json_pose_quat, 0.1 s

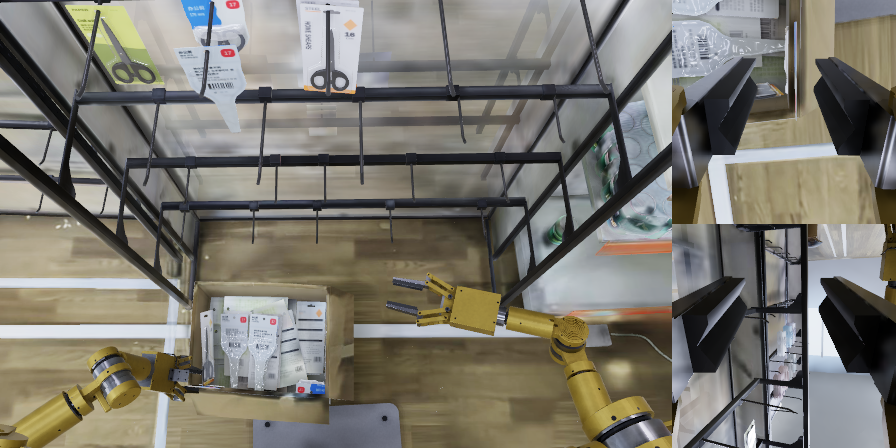R 372 -181 621, 31 93 -20, -95 32 2, 43. L 231 318 379, -2 -24 -97, -99 14 -1, 34. Camera 68 -50 1909, 35 -1 -94, -5 -100 -1
{"right": {"position": [0.372, -0.181, 0.621], "rotation": [0.507, -0.447, 0.634, 0.375], "gripper": 0.043}, "left": {"position": [0.231, 0.318, 0.379], "rotation": [0.090, 0.649, -0.750, 0.085], "gripper": 0.034}}

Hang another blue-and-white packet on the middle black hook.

{"right": {"position": [0.372, -0.180, 0.621], "gripper": 0.045}, "left": {"position": [0.222, 0.329, 0.373], "rotation": [0.090, 0.645, -0.755, 0.078]}}
